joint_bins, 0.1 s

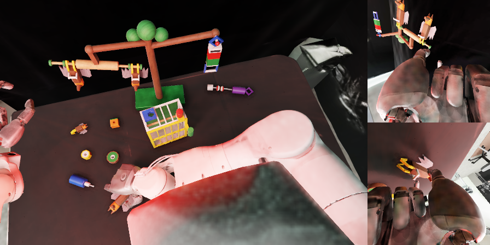R joints 79 -3 -22 86 -92 0 -30, 286 214 40, -18 27 -94, -84 -54 0, 41, tips -47 -72 200, -42 -119 199, -23 -78 100, -3 -80 92, 15 -86 82. L joints 62 -80 19 97 -70 -40 5, 543 345 322, 74 -55 -38, 66 54 51, 42, tips -46 76 196, -45 127 198, -19 78 98, 0 79 93, 19 85 82. Camera 190 34 806, 35 -10 -93, -27 -96 0

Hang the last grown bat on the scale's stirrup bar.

126 129 126 124 127 126 130 117 128 128 128 128 128 128 128 128 128 128 128 128 128 128 128 128 128 128 128 128 128 128 116 128 128 128 128 128 128 128 128 128 128 128 128 128 128 128
